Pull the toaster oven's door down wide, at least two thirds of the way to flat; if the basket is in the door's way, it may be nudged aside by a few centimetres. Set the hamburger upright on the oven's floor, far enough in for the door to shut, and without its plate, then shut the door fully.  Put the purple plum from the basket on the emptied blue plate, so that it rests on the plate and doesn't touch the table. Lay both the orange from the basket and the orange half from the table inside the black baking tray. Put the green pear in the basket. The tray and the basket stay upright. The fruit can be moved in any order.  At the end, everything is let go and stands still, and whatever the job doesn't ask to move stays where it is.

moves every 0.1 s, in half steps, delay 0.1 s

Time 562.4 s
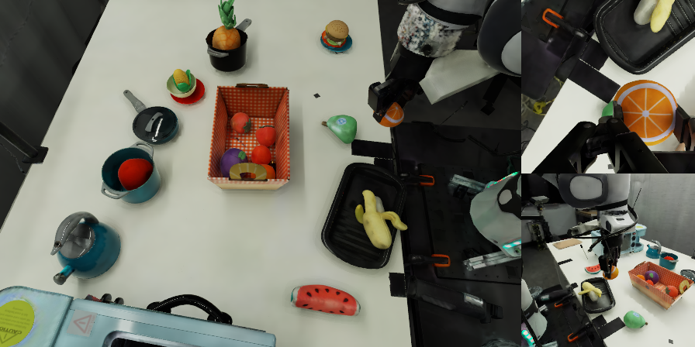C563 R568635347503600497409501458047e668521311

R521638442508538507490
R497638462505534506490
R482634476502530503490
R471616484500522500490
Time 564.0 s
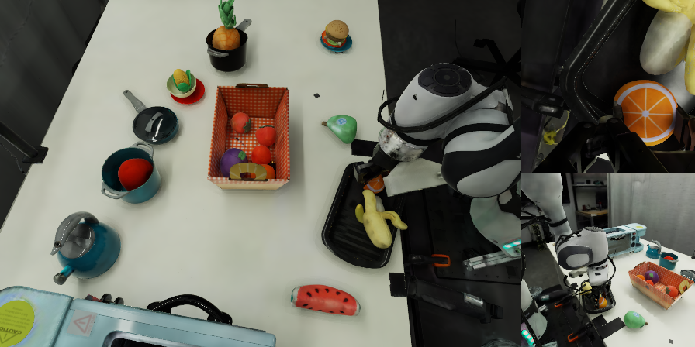C563 R570679337501600500403501476047e627518320

R475508496
R476508495
R482508496
R490506497
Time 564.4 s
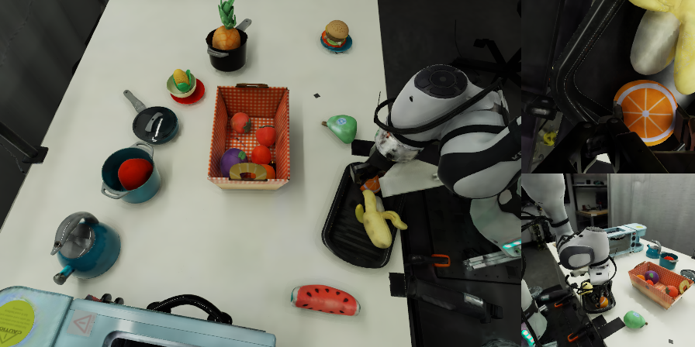C563 R567680337500600500402500479047e625519321

hold
hold
R502494503
R502494503
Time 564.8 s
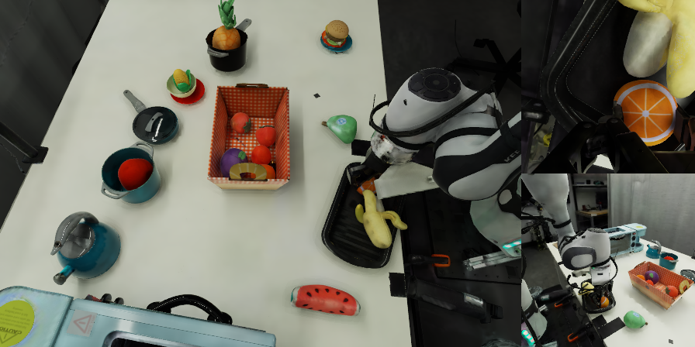C563 R567681336500600500402500479047e623519321

R502494503
R502494503
R502494503
R502494503
R502494503
R502494503
R501494502
R503494500
R503494500
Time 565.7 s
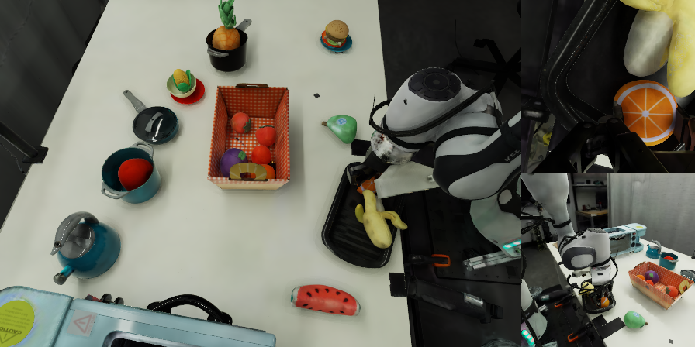C563 R567681337500600500402500479047e623519321

R503494500
R504496499
R504498499
R506498498
R506500498
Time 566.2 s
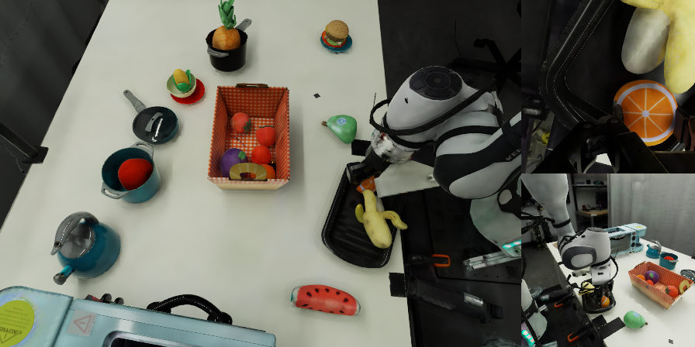C563 R566681337500600500402500479047e624519321

R506500498
hold
hold
hold
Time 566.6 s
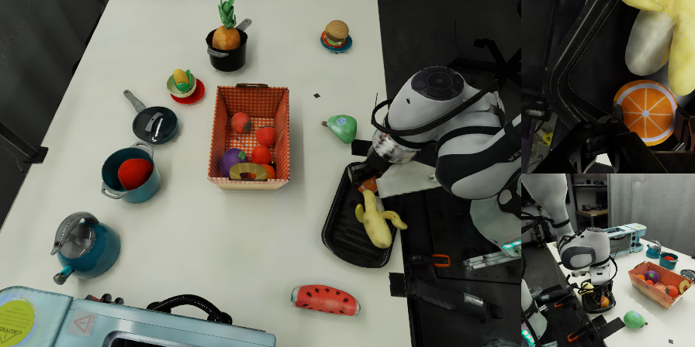C563 R567681337500600500402500479047e624519321

hold
hold
R497500500500500500514
R497500500500500500514
R497500500500500500514
